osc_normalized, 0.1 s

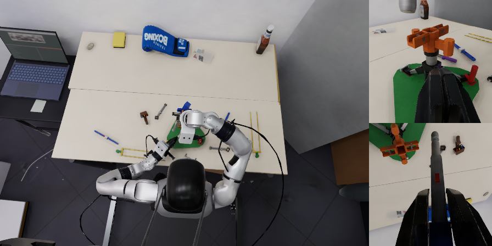R 283 36 285, 29 31 -91, -8 95 29, 18. L 245 56 123, 75 -65 -10, -65 -76 0, 0. Camera -13 14 1079, 33 1 -94, 6 -100 1

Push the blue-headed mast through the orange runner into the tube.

[0.016, -0.027, -0.007, -0.067, -0.058, -0.002, 1.00, 0.000, 0.000, 0.000, 0.000, 0.000, 0.000, 1.00]
